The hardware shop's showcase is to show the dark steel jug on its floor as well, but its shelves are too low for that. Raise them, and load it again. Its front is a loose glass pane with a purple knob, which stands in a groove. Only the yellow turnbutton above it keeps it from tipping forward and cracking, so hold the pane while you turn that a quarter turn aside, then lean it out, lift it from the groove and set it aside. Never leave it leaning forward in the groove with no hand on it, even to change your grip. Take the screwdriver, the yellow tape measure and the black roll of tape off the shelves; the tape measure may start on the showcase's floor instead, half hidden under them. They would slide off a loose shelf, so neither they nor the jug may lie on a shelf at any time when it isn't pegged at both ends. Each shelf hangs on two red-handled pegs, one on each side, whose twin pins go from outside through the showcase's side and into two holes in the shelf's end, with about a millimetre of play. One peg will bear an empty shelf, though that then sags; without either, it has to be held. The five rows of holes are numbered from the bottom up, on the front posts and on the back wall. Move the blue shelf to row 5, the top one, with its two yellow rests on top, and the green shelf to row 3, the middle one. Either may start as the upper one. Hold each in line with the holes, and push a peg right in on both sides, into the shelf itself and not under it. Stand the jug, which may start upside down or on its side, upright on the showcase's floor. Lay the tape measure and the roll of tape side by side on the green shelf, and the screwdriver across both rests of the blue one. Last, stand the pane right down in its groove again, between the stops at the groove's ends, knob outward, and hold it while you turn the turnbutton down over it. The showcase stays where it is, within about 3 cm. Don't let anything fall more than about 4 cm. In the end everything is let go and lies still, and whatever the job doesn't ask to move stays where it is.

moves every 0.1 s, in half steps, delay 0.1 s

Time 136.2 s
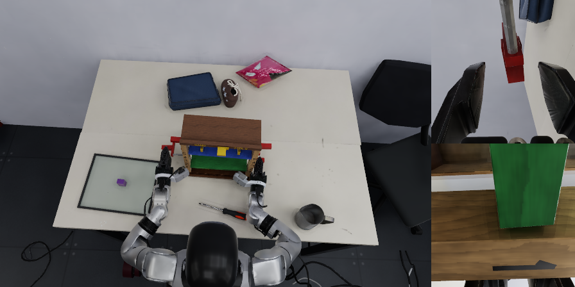C565 R550756351515497599499400497016e564742275 L460742353501500600498600500043e438745268

L513498437504508500494
L519498447504508502500
L528506451502512502500
L546516462500518502500
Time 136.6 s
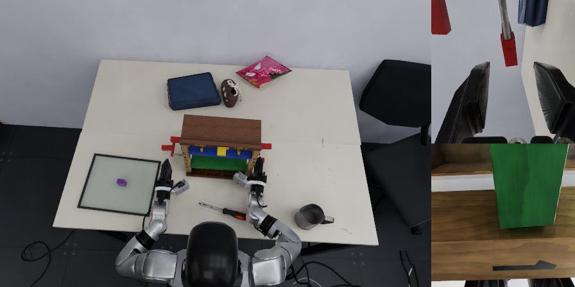C565 R550756351515497599499400497016e564742275 L463741343506498600499600502038e436745261

L559524475498522502500
L573530486498526502500
L579536488498528502500
L579540488496528502500
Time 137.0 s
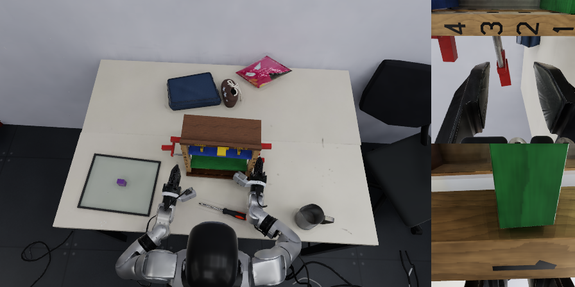C565 R550756351515497599499400497016e564742275 L473744340518497598499600503038e437746259

L579542488496528502500
L581542488496528502500
L577542488496528502500
L556534489494520504500
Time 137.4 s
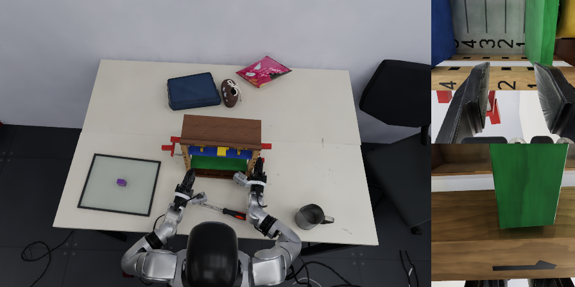C565 R550756351515497599499400497016e564742275 L488749339536496593499600504038e440748263

L546532492494516502500
L542526494496514502500
L542526496496514502500
L534524496496512502500
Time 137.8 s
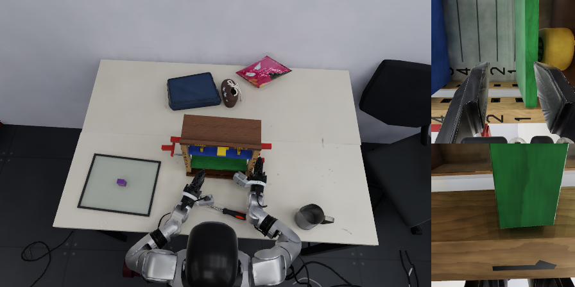C565 R550756351515497599499400497016e564742275 L495751338543497590499600504038e443749265

L528522497496510500500
L522520497496508500500
L520518495496508500500
L520518495496506500500
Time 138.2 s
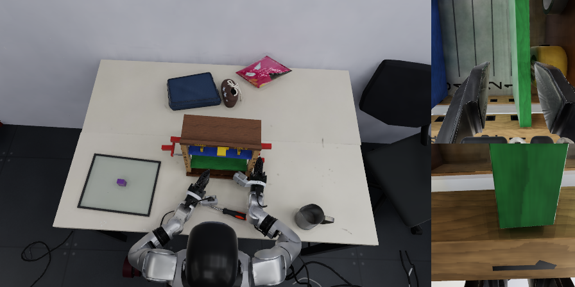C565 R550756351515497599499400497016e564742275 L500753339548497588498600504038e444750267

L520516495496506500500
L518516497494506500500
L512514497496506500500
L508512496
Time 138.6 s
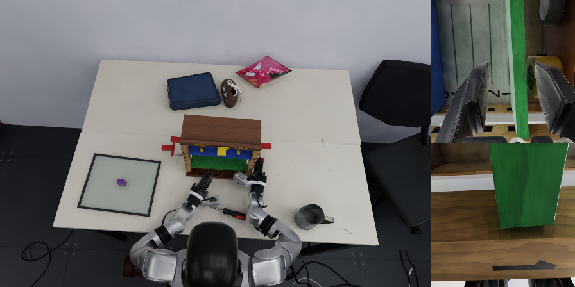C565 R550756351515497599499400497016e564742275 L502754339551497586498600504038e445750269

L504512496
L502510496
L502510496
L502508496
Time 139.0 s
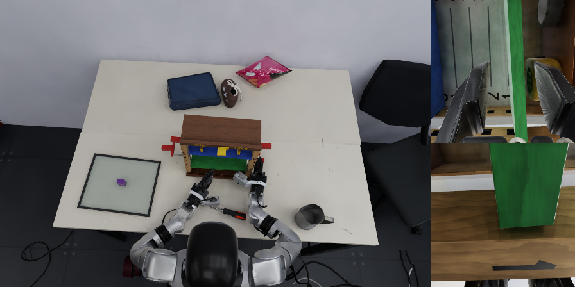C565 R550756351515497599499400497016e564742275 L503754339552497585498600504038e445750269

L502508496
L500506498
L500504498
hold
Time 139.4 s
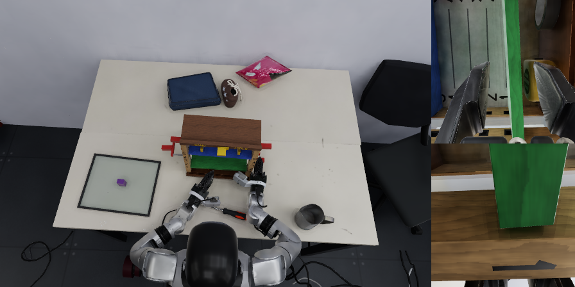C565 R550756351515497599499400497016e564742275 L503755338552498585498600503038e446750269

hold
hold
hold
L509500512
L515500521
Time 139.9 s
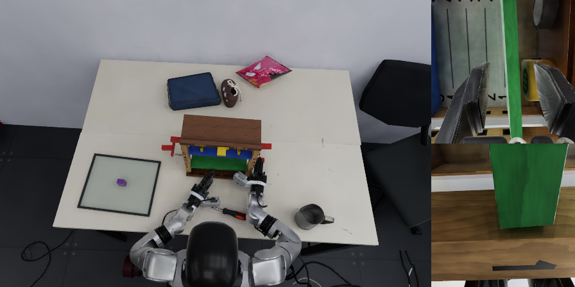C565 R550756351515497599499400497016e564742275 L503755338552499585498600503038e446750269

L520500533
L520502533
L515502529
L513502523
